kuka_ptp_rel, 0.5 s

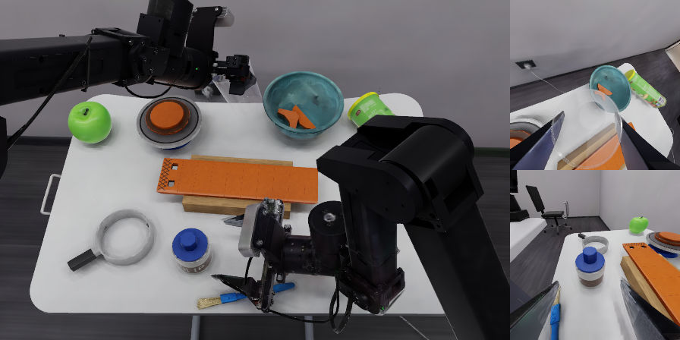R joints 41 136 28 89 -37 -15, 223 26 62, 17 95 -26, 99 -17 1, 87. L joints -24 125 92 -11 18 -10, 505 16 149, 46 -58 -67, -46 -80 38, 71. Camera -33 -27 708, 53 1 -85, 0 -100 -1

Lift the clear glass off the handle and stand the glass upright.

R: GRIP(87.4)
L: PTP_REL {A1 -1.88, A2 4.90, A3 5.04, A4 -0.27, A5 -13.39, A6 10.22}
L: GRIP(58.2)
